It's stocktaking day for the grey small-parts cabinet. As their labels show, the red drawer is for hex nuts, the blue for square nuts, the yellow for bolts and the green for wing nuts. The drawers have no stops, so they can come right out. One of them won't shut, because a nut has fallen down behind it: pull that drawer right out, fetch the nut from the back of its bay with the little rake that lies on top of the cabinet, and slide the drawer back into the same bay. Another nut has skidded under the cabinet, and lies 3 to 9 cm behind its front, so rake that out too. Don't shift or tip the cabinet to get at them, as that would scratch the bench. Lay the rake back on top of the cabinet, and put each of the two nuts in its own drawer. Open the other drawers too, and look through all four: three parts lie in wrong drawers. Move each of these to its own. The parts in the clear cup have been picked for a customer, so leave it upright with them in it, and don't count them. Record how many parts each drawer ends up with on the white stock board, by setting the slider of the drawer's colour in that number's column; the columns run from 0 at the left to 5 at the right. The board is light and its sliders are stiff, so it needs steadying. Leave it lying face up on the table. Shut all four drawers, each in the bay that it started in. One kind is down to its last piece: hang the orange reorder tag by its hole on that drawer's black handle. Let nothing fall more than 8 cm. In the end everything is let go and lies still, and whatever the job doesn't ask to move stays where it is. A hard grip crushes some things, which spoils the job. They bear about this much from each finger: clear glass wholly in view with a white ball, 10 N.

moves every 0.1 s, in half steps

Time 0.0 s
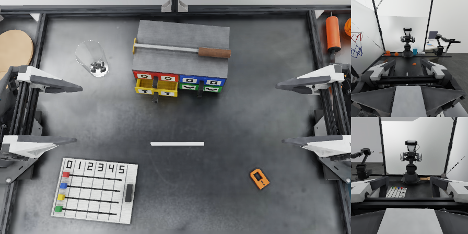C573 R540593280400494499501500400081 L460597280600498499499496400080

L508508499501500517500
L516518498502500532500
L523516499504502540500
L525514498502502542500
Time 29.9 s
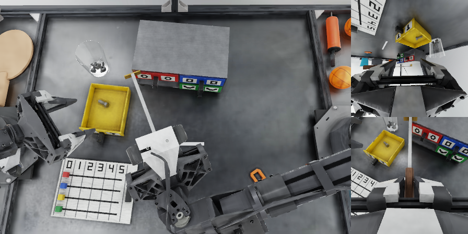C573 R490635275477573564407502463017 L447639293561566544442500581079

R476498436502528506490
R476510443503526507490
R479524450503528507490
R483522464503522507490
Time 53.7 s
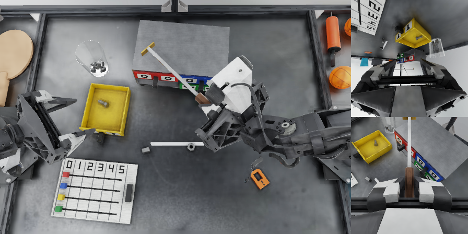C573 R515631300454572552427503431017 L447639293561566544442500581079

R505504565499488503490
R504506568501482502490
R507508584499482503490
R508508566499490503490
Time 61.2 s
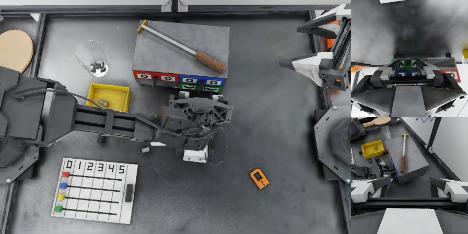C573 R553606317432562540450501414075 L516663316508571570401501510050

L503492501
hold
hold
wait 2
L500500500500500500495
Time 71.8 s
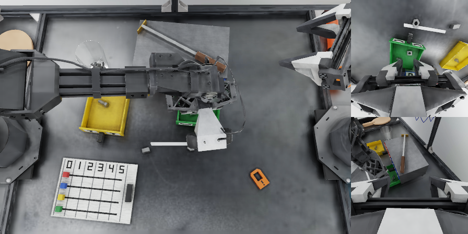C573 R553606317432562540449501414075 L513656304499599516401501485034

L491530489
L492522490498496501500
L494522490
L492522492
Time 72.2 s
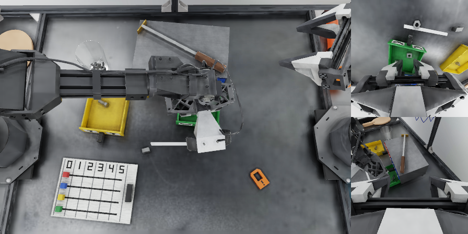C573 R553606317432562540449501414075 L512659304499599515401502483034

L493524494
L494526492
L492528492
L493526494
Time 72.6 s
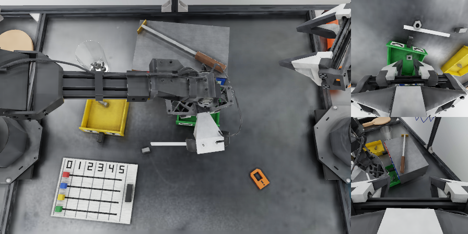C573 R553606317432562540449501414075 L512661304499599515401502483034

L492524492
L493516494
L493512494
L491510495
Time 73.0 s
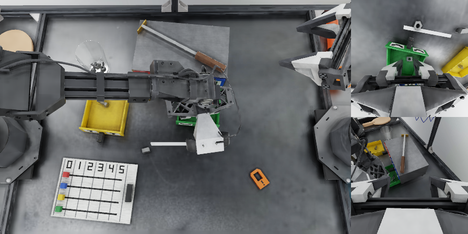C573 R553606317432562540449501414075 L512663303499599515401502483034

L493510494
L493510494
L493506494
L496504495
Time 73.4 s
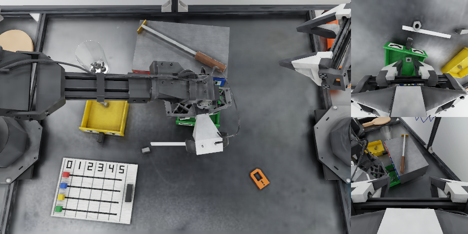C573 R553606317432562540449501414075 L511664303498599515402501483034

L500502494
L502498495
hold
hold
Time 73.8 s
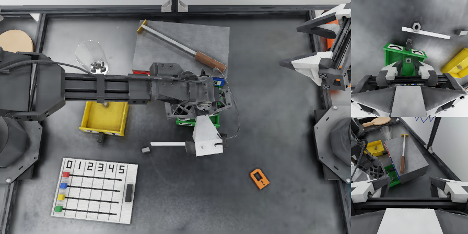C573 R553606317432562540449501414075 L511664303498599515401501483034

hold
hold
L498500501500500500467
L500500500500500500467
L500498500500500500481
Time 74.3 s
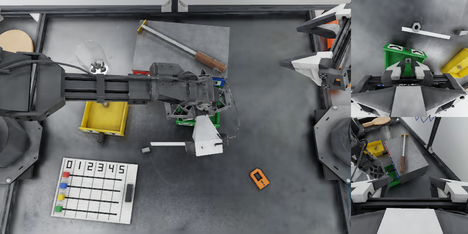C573 R553606317432562540449501414075 L511664303498599515401501483018

L500498500500500500483
L501500502500500500483
L500500500502500499483
L494456492
L489408485
L476412462497500497490
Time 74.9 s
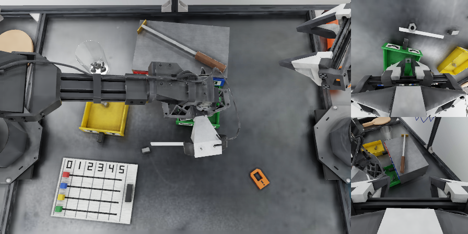C573 R553606317432562540449501414075 L509659301496599515402498483018

L470432443495502493490
L460460430494502496490
L470478450
L471494451
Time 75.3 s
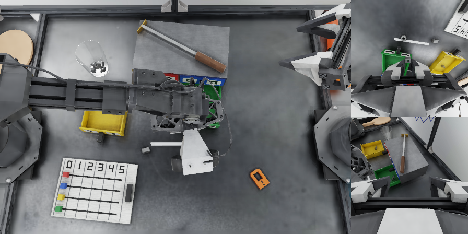C573 R553606317432562540449501414075 L503653291496599512401499483018

L467510451497500497490
L460522441495502498490
L472512453
L478518464
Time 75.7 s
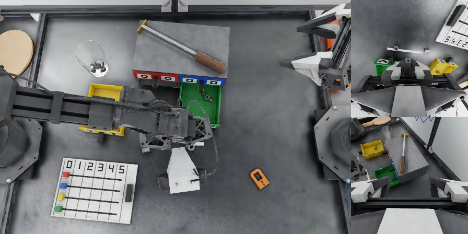C573 R553606317432562540449501414075 L497658282496599510401498484018

L480526472
L480530474497500497490
L485524474
L494520485
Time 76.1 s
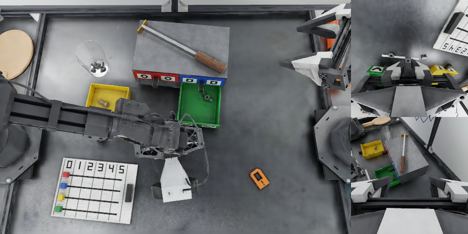C573 R553606317432562540449501414075 L494664278497600509401498484018

L498518494
L499516498
L497520499
L497522499
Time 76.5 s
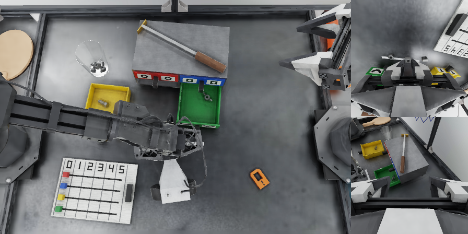C573 R553606317432562540449501414075 L495666278499600509401500484018

L497524499
L497524499
L497520499
L496514500
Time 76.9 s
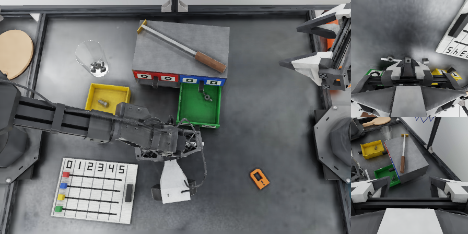C573 R553606317432562540449501414076 L495668277499600509401500484018

L496510500
L496510502
L498508501
L497508499
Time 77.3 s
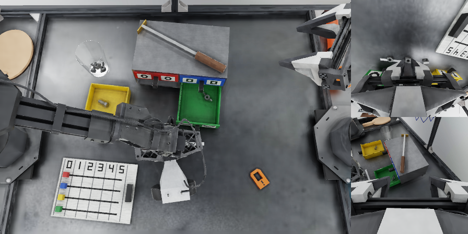C573 R553606317432562540449501414076 L495669277498600509401500484018

L498506501
L498504501
hold
hold
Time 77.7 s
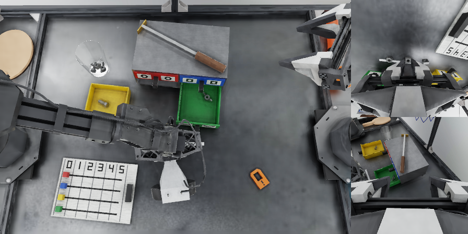C573 R553606317432562540449501414076 L494669278498600509401499484018

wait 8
L500500500500500500515
L500500500500500500515
L498500501500500500512
hold
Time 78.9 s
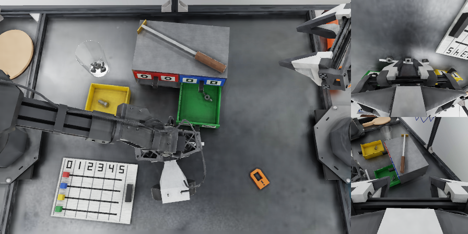C573 R553606317432562540449501414076 L494669278498600509401499484031

hold
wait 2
L499464503513506501500
L504426505528510499500
L520414522538514497500
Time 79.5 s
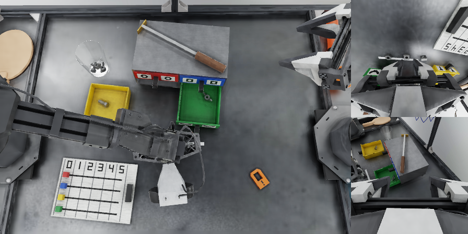C573 R553606317432562540449501414076 L493667279495599516401498486031

L540416540539516495500
L550434562536512494507
L552448572534510494507
L542468560529508497500
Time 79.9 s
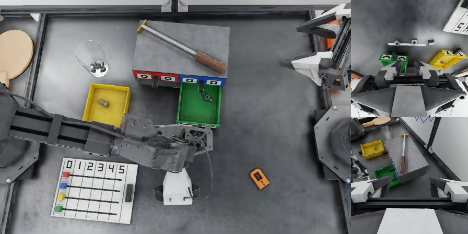C573 R553606317432562540449501414076 L500655287501592540400502497037

L543472567529508497500
L544470570530508498500
L541472563525506498500
L543472567527506497507
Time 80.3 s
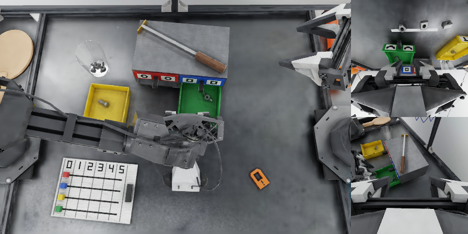C573 R553606317432562540449501414076 L506651295503585552400502502037

L544468570530508498507
L540468566527508497500
L534478562523506497500
L529488555518504497500
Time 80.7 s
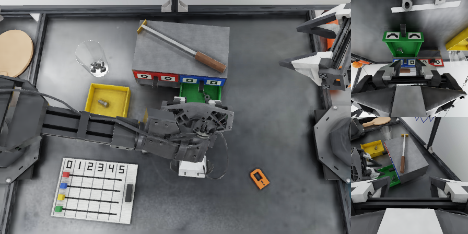C573 R553606317432562540449501414076 L512648306507576565400501509044

L527488549516504498500
L522488543512502497500
L516496534507500497500
L512500530
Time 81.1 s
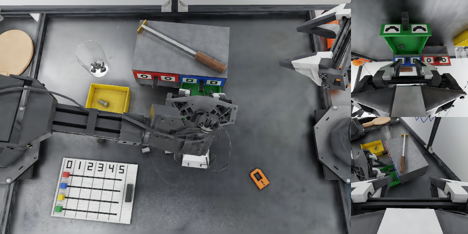C573 R553606317432562540449501414076 L515648311508572569401501510044

L508502525
L508502525
L507502523
L506506524
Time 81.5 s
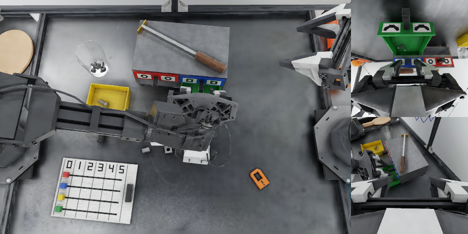C573 R553606317432562540449501414076 L516650313508572569401501511044

L505504522
L503500518
L502498516
L503494512
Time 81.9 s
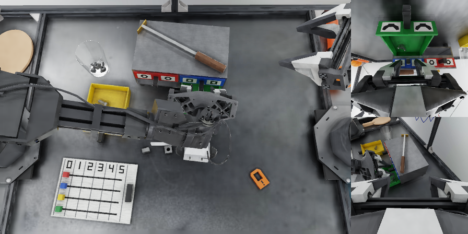C573 R553606317432562540449501414076 L516651314508572569401501511044

L502496510
L501494513
L502494510
L502494510
L501496508
L502496504
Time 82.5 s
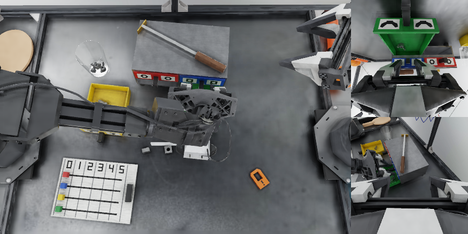C573 R553606317432562540449501414076 L516651316508571570401501510044

L503496501
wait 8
L500500500500500500495
L500502500500500500495
L501502497500502500494
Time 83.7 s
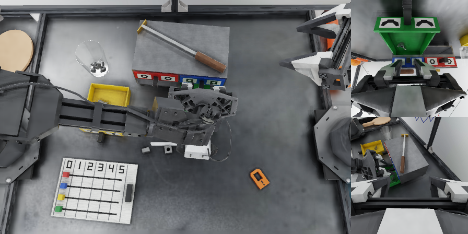C573 R553606317432562540449501414076 L516651316509571570401502510039

L500500500500500500494
L498500501500500500494
L498500501500500500494
L498500501501500502494
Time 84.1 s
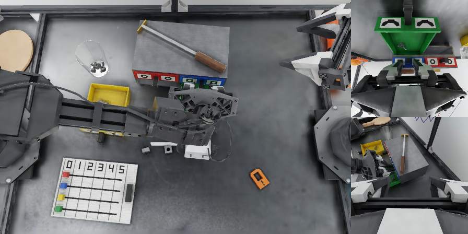C573 R553606317432562540449501414076 L516651316509571570401502510031

L497500499501500502494
L498500501500500500494
L501502497500502500494
L499500498500500500494
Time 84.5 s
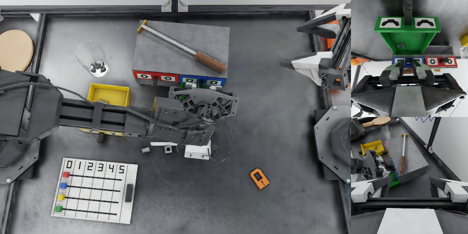C573 R553606317432562540449501414076 L516651316509571570401502510022

L498500501501500502494
L498500501500500500494
L500500500500500500494
L500500500500500500494
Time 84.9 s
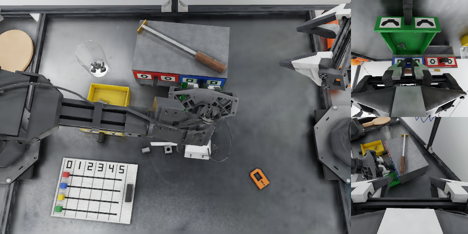C573 R553606317432562540449501414076 L516651316509571570401502510014

L500500500500500500495
L499500498500500500495
L500500500500500500495
L500500500500500500495
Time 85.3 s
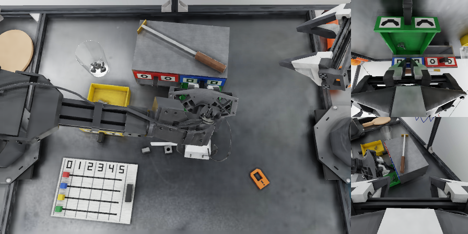C573 R553606317432562540449501414076 L516650316509571570401502510012

L500500500500500500495
L498502486500500500507
L497504473
L495502452
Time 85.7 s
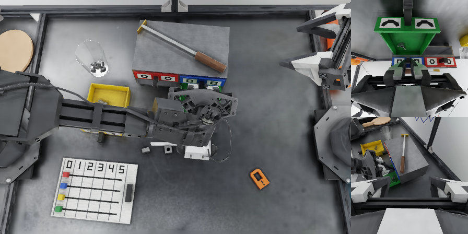C573 R553606317432562540449501414076 L516650316508571570400502510012

L492504434
L493502421
L492502419
L493502425
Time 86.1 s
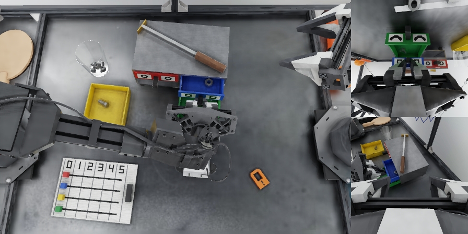C573 R553606317432562540449501414076 L515651304508570570400502510012

L493500436
L494500448
L497500467
L499498472
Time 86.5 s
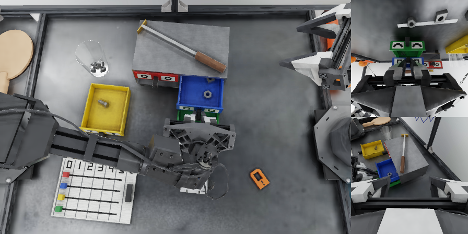C573 R553606317432562540449501414076 L514651297508571570401502510012

L500500474
L499500472
L501500471
L500500474
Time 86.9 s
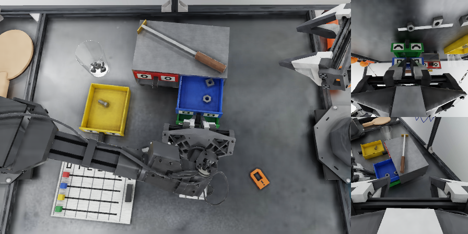C573 R553606317432562540449501414076 L513651294509571570401502510012

L501500476
L500500474
L502500480
L503500486
